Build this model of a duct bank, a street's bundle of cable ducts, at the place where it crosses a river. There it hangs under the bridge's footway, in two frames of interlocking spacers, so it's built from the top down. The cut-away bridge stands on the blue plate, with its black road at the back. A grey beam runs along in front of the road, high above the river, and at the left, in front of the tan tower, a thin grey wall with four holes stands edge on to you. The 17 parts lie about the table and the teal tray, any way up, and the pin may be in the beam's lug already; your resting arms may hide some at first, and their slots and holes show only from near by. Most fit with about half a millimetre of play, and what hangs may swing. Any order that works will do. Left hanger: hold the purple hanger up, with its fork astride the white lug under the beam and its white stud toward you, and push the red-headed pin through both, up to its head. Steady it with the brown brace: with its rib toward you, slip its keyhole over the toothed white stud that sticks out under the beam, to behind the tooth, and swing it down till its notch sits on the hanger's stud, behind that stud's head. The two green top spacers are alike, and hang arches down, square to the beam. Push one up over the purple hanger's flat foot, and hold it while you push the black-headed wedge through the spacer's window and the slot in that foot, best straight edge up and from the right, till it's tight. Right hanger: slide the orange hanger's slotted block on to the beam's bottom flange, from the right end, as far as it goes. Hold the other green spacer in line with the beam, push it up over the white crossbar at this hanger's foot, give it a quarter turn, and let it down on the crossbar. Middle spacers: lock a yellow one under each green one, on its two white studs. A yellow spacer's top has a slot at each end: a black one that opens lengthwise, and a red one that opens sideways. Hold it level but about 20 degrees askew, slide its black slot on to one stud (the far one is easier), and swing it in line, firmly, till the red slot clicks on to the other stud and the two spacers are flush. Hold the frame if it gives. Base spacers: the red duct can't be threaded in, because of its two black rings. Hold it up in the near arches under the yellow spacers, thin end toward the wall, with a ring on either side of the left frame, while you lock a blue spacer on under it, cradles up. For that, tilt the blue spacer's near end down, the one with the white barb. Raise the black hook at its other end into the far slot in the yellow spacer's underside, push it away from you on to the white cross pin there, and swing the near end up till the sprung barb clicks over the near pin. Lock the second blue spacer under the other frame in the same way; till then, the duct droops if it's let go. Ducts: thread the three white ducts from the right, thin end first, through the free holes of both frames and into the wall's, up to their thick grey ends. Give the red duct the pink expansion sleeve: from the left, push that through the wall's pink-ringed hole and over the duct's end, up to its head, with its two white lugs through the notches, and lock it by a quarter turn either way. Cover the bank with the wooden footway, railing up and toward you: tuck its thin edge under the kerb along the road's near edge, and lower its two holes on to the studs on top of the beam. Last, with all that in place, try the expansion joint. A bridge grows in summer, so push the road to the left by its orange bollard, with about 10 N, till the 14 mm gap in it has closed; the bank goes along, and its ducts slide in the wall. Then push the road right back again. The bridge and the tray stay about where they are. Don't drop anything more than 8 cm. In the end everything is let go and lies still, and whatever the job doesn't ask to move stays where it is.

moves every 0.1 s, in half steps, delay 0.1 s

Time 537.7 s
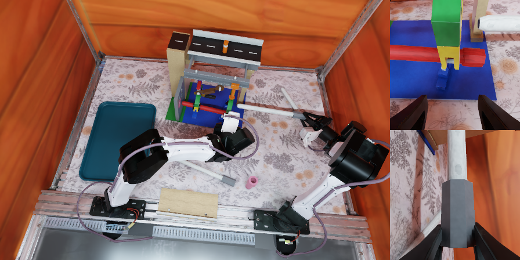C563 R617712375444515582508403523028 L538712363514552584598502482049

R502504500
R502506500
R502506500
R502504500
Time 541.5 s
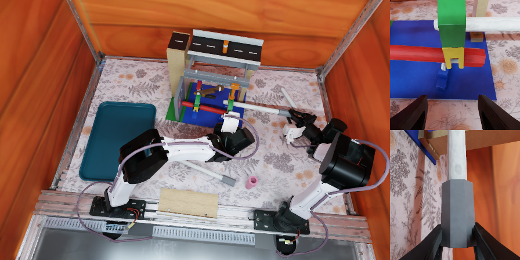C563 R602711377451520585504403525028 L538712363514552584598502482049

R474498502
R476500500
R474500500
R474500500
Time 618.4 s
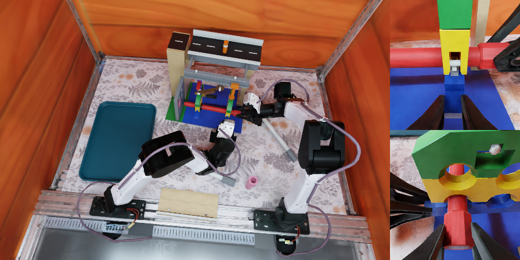C563 R549713377416549521520493598025 L538720372521512597598501478018

R496500496
R496500496
R498500496
R498500496
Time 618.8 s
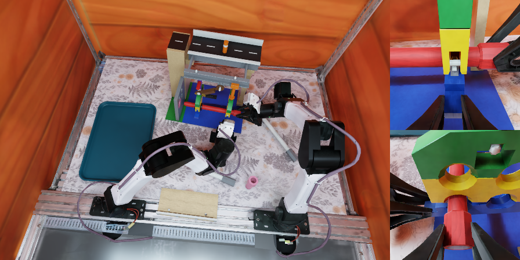C563 R549713377416549521520493598025 L538720372522512597598500478018

R498500496
R498500496
R498500496
R498500496
R498500496
R498500496
R498500496
R498500496 L504488496496500498490
R498500496 L505476492494500495490
R498500496 L505474490490500497490
R498500496 L503470488484500497490
R498500496 L501466486482500499490
R498500496 L501464484480500500490
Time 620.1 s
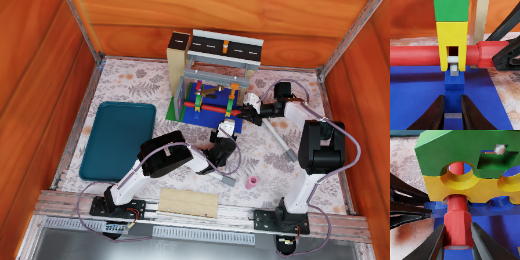C563 R549713377416549521520494598025 L538720371522516596597500478018

L497462488480498500490
L493462493480498502490
L493460493480498502490
R500498498 L493460493480498502490
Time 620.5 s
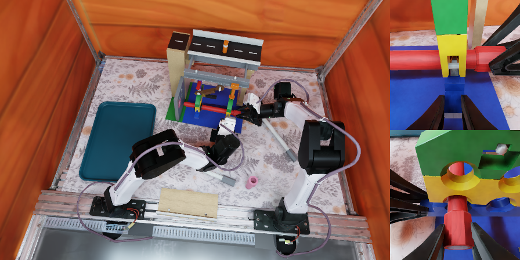C563 R548713377415549520520494598025 L538718370522525594597500477018

R500496500 L493458493482498499490
R502492500 L494456495484498499490
R502492500 L494454496488498497490
R500490502 L494452496490498497490
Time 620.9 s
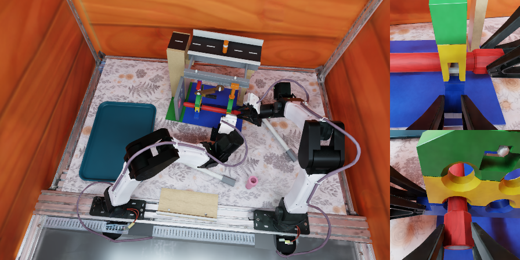C563 R548713376415549520520495598025 L538716369521533592597500478018

R502492502 L494450498492498497490
R502492504 L494446498494498495490
R502492504 L494448500496498496490
R504492506 L494448500496498496490
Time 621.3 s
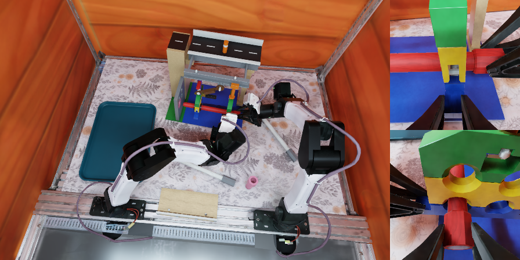C563 R548713376415548519520496598025 L538716368520538590597501478018

R504494506 L496450502498498494490
R505494508 L496450502500498494490
R505494508 L496456502502498494490
R505494508 L496462502502498496490
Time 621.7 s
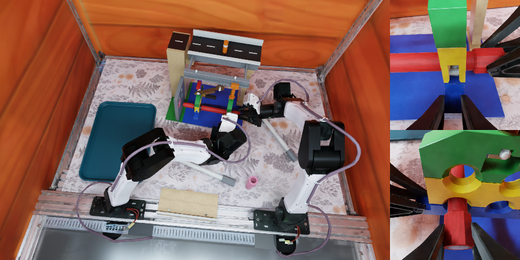C563 R548713375415548519520496598025 L538716368520540590597502478018

R505494508 L496462502
R505494508 L496462502
R505494508 L496462504
R505494508 L496462502
R505494508 L496462502
R503494508 L496464502
R502494506 L496464502
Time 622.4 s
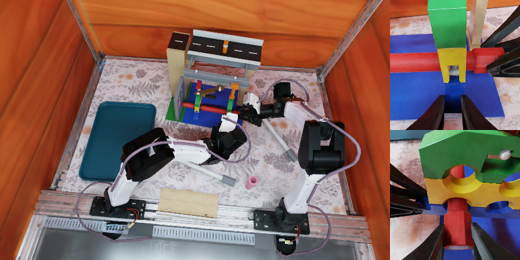C563 R548713375415549519520496598025 L538715368519540590597502478018

R502494506 L496464502
R503494508 L496464504
R503496508506500498490 L496466504504498496490
R505498508 L500470504504498494490
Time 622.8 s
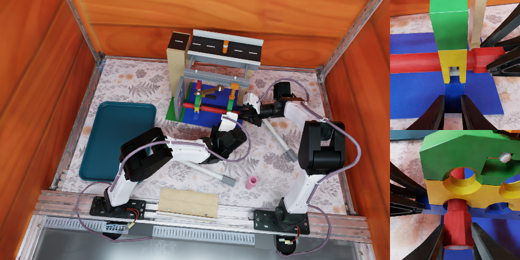C563 R548712375415549519520497598025 L537715368520542588597503476018

R505498508 L500472504505496494490
R505498510 L502472506505496494490
R505498510 L502474506507496493490
R505498508 L502474506507496493490
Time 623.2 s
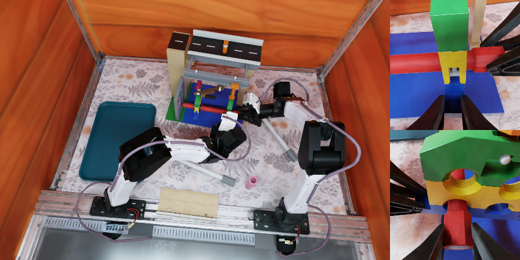C563 R548712375415549518519497598025 L537715368520543588597503476018

R502500506 L502474506507496493490
R500500506 L502474506507496493490
R500500504 L500476506505496494490
R500500504 L500476506505496494490
R500500504 L502476506505496494490
R500500504 L502476506505496494490
R500500504 L502478506505496494490
R500500504 L502478506505496494490
R500500504 L500478506505496494490
R500500504 L500478504505496494490
R500500504 L500478504505496494490
R500514504 L498494502510496495490
R500528502500502500490 L496510500512494499490
R500532502 L496516500516494497490
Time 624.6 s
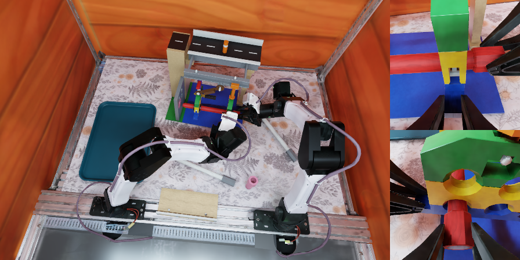C563 R547712375415549519519496598025 L537715368520543588597503476017

R502534500 L496522500518496497490
R504536500 L496528502522496494490
R506536498494502500490 L496534502522494494490
R506536496492502501490 L498538502524494494490
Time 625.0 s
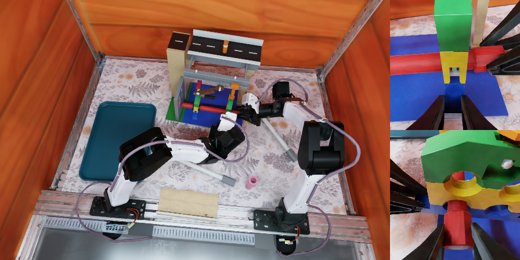C563 R547712376415549520518492598025 L537715369521540589597504476017

R505536494490502501490 L496544498522494494490
R505536490486504501490 L498544496519496492490
R503536488484504503490 L498544494517496493490
R503536486482504503490 L497544490514498495490
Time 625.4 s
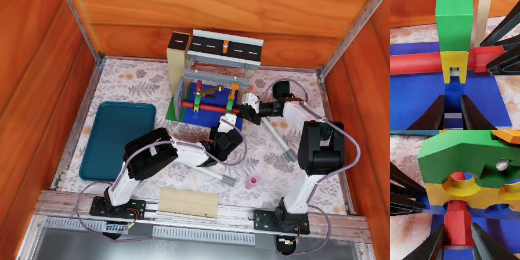C563 R547712377416549522518487598025 L537716370520531593597503477017

R503536484480504504490 L497542488510498495490
R503520482480502504490 L503534488506500496490
R505508484482504501490 L507524487504502494490
R505508482482504501490 L507526487504502494490
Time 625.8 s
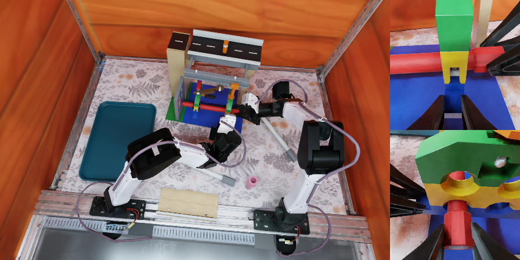C563 R547712378415548522518487598025 L537717371520528594598504478017

R505508484482504501490 L507526487504502494490
R505508484482504501490 L507526487504502494490
R505508486482504501490 L507526487504502494490
R505508486482504501490 L507526487504502494490
R505508484484504501490 L507524487504502494490
R505508486484504501490 L505524488502504494490
R503508486484502501490 L505522490
R503506486486502501490 L505520490
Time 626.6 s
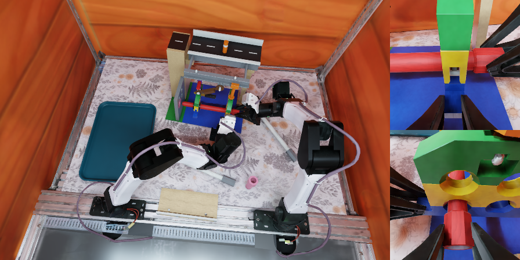C563 R547713378415548522518489598025 L537717371520526595598501479018

R501506488488502501490 L503520492
R499506490492500499490 L502518494
R499506492494500498490 L500518496
R499506492 L500518496496502504490
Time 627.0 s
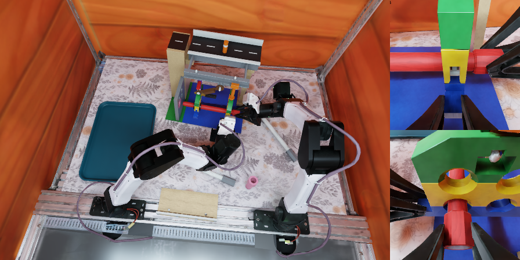C563 R548713377415548521519492598025 L538717370521524595598499479018

R499506492 L500518496496502504490
R500506494 L500518496496502506490
R500500494496500502490 L500518496496502506490
R502496496496500504490 L500518496496502506490
R500496496498500504514 L500516496496502506490
R500496496498498504514 L500516496496502506490
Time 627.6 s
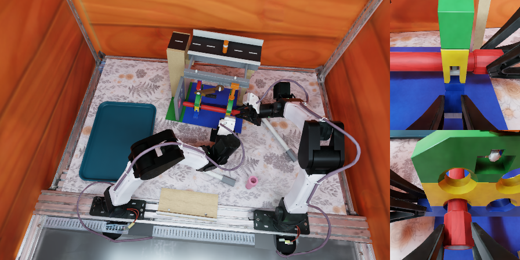C563 R548713377415548521520493598025 L538717370521524595598499479018

R500496496498498504512 L498516496496502506490
R498494498 L498516496496502506490
R496490500506498504500 L498516498496502506490
R496486502508498503500 L498516498496502506490
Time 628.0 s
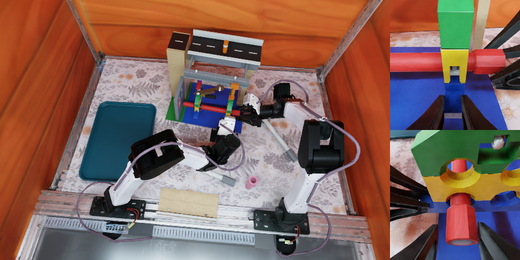C563 R548714376415549519520497598038 L538717370521524595598499479018

R496486504508498503500 L498514498496502506490
R496488502506498504500 L498516498496502506490
R496488500506498504500 L498514498496502504490
R496488502506498504500 L498514498496502504490
R506478500506498502500 L498514498496502504490
R514468499506498500500 L498514498496502504490
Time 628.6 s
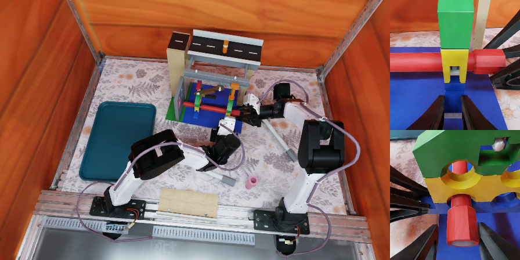C563 R548714376414548519520497598038 L538717370521524595598499479018

R526466496 L498514498496502504490
R530464496506500498500 L500514498
R528462498508498497500 L500514498
R522460498508498497500 L498512498
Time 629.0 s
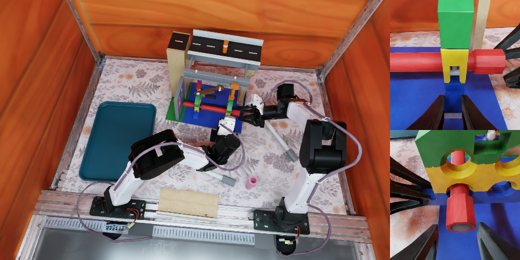C563 R551714375415548520521497598038 L538717370521524595598498479018

R518458499508496497500 L498512498496502504490
R512462497508496499500 L500512498496502504490
R512464497508498497500 L500512498496502506490
R514470497506498498500 L498512498498502506490
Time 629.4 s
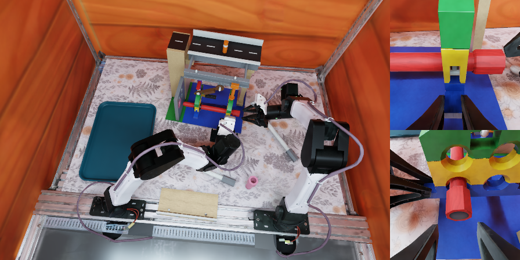C563 R555713375415549520521497598038 L538717370521524595598498479018

R516470497506498498500 L500512498498502506490
R512470499506498498500 L498512498498502506490
R506468502508498497500 L498512498
R502470502508498497500 L498512498
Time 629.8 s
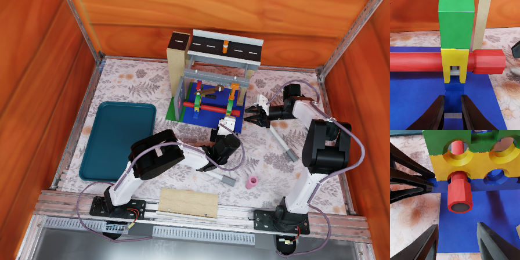C563 R557713374415549520521497598038 L538717370521524595598498479018

R500470502506498498500 L498510498
R500470502506498498500 L498510498
R500470502506498498500 L498510498
R500472502506498500500 L498510498
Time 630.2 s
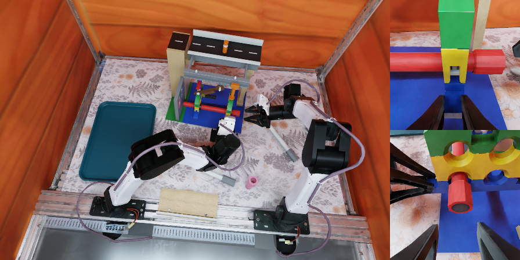C563 R557712374415549520521497598038 L538717370521524595598498479018

R500482502 L496510498
R500494500 L498510498
L498510498
L498510498
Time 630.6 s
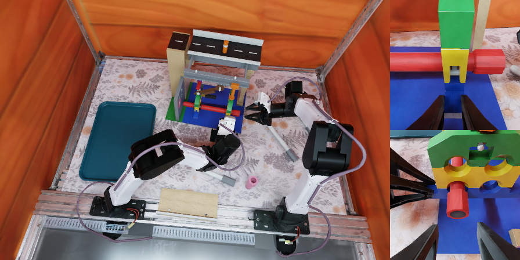C563 R557708374415549520520494598038 L538717370521524595598498479018

L498510498
L496510498
L502492498490502505490
L506474500482504505490
L506472500484504505490
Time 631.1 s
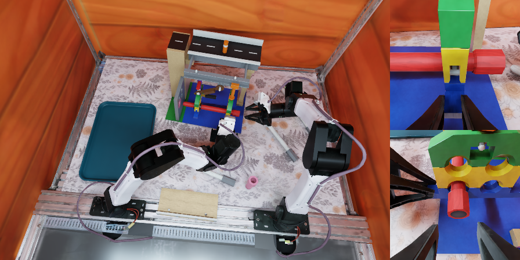C563 R557708374415549520520494598038 L538717370521525595598499479018

L508472501488504501490
L508476503492504497532
L510476505496504494532
L510474505498504494525
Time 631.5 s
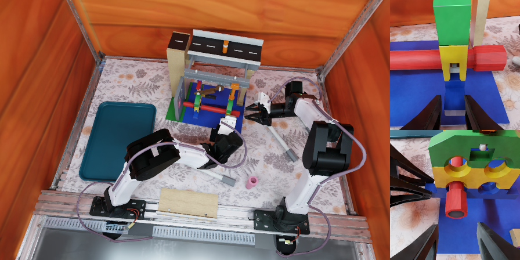C563 R557708374415549520520494598038 L537718369521533592597503477036

L511458511503500486500
L511452513505498484500
L511450513505498484500
L509454509505498486500
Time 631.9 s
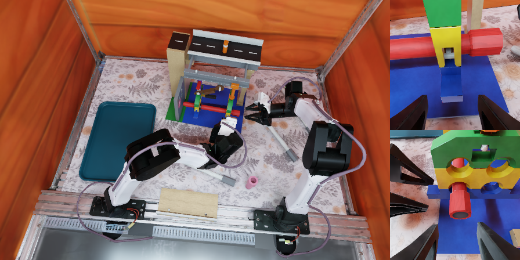C563 R557708374415549520520494598038 L538719368522535591597503475048

L507464507505498490500
L502482502
L504496498
L490504481502498502500
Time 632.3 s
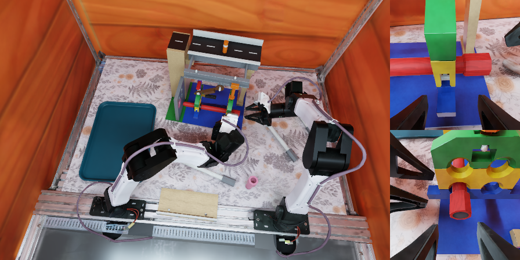C563 R557708374415549520520494598038 L540714368524533591597499475048

L477506466502494506500
L470502452502494504500
L465500439500492502500
L466496457501488488490
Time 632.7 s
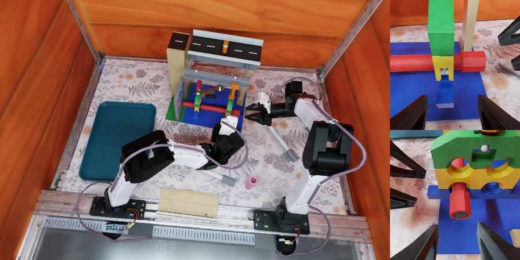C563 R557708374415549520520494598038 L539712364525532591597497474048

L468494477500484476490
L468496501499482458488
L471494510495480442493
L469484515494478428494
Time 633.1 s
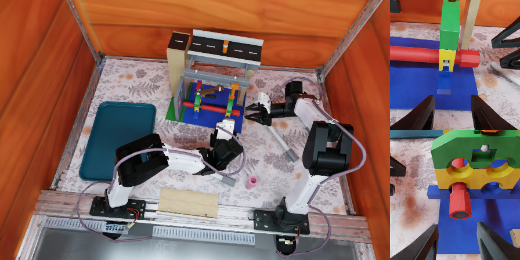C563 R557708374415549520520494598038 L538710360527530592596483478034

L469474519495476418500
L466470521495476410500
L465470519495478408500
L461470517494480406500
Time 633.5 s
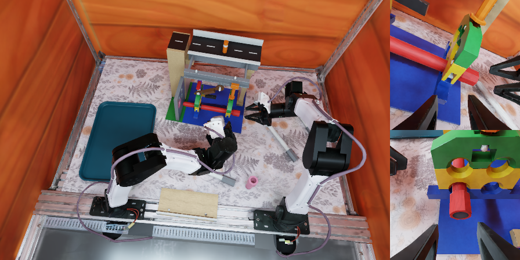C563 R557708374415549520520494598038 L536705362528523593584448488030

L461466515494482406500
L463466513495486408500
L463466511495488410500
L465476511496488422500
